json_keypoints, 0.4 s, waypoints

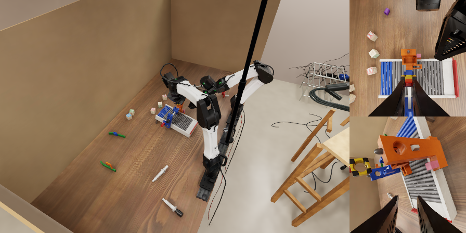R 271 -82 140, 55 62 -56, -21 -55 -81, 27. L 335 -25 216, 12 -53 -84, -98 7 -18, 9. Camera -65 832 1046, 31 -62 -72, -90 -44 0
{"right": {"points": [205.6, -156.3, 207.8, 276.2, -69.0, 159.4, 266.3, -94.9, 121.2]}, "left": {"points": [321.0, 37.8, 316.8, 321.0, -24.3, 213.1, 349.3, -26.4, 218.4]}}

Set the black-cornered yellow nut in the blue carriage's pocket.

{"right": {"points": [205.4, -156.2, 207.8, 276.2, -69.1, 159.3, 266.3, -94.9, 121.3]}, "left": {"points": [325.0, 43.8, 307.1, 329.2, -15.4, 202.3, 348.9, -16.7, 205.8]}}
